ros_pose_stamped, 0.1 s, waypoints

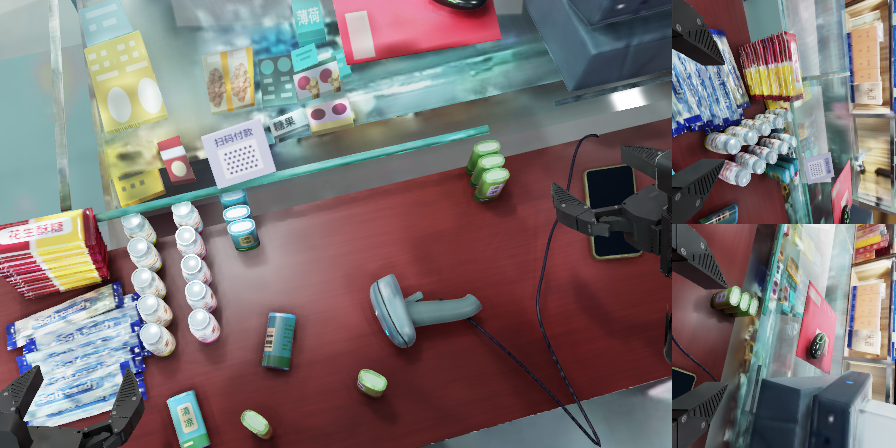R 485 -353 151, 79 20 -57, 26 -97 2, 108. L 382 340 129, 79 -23 -57, -28 -96 0, 108. Camera 161 73 1014, 35 -9 -93, -24 -97 0
right_pose: {position: {x: 0.4849, y: -0.3527, z: 0.1506}, orientation: {x: -0.879, y: -0.120, z: -0.459, w: 0.050}}
right_gripper: {position: 0.1078}
left_pose: {position: {x: 0.3822, y: 0.3398, z: 0.1288}, orientation: {x: 0.877, y: -0.123, z: 0.461, w: 0.064}}
left_gripper: {position: 0.1078}

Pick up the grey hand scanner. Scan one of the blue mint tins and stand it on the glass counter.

right_pose: {position: {x: 0.4809, y: -0.3459, z: 0.1523}, orientation: {x: -0.877, y: -0.142, z: -0.455, w: 0.060}}
left_pose: {position: {x: 0.3794, y: 0.3375, z: 0.1280}, orientation: {x: 0.890, y: -0.114, z: 0.437, w: 0.063}}
left_gripper: {position: 0.0924}
